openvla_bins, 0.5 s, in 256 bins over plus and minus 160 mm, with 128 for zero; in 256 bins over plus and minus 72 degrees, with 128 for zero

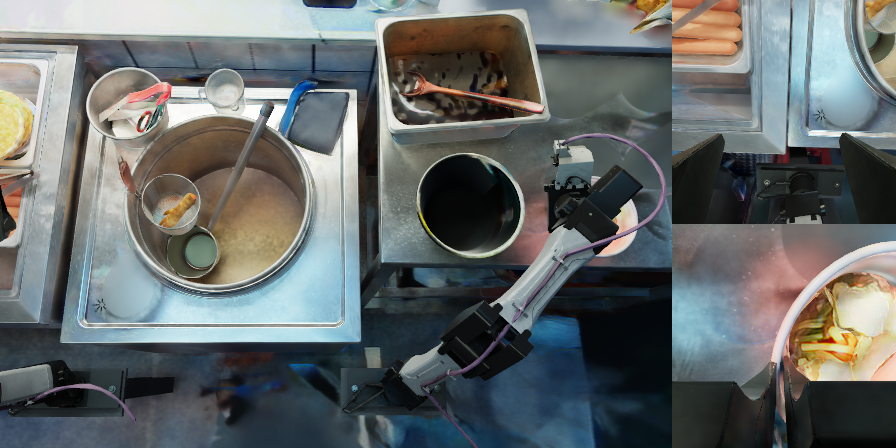R 442 -18 1063, 16 -27 95, 98 -6 -18, 4. L -590 -3 894, -6 -23 97, 100 -2 6, 87. Camera 1207, 5 -27 -96

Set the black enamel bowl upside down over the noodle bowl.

128 128 128 128 128 128 94 128 128 128 128 128 128 255
